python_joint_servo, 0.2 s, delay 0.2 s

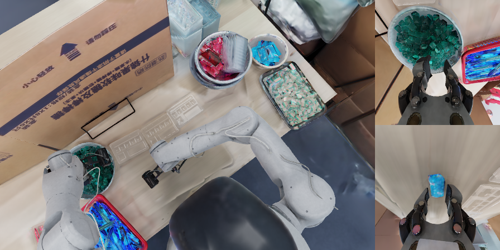R joints -10 -79 -22 -76 -25 -18 61, 368 -16 21, 0 1 -100, 100 8 0, 41. L joints -23 -80 78 -61 24 -44 5, 508 272 123, 0 0 -100, -99 17 0, 29. Camera 191 10 1306, 20 -15 -97, -59 -80 0
right.servo_j([-0.174, -1.385, -0.389, -1.319, -0.428, -0.315, 1.071])
right.gripper.move(0.041)
left.servo_j([-0.397, -1.399, 1.366, -1.066, 0.423, -0.765, 0.085])
left.gripper.move(0.029)

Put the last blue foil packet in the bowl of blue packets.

right.servo_j([-0.186, -1.392, -0.395, -1.302, -0.436, -0.317, 1.061])
right.gripper.move(0.042)
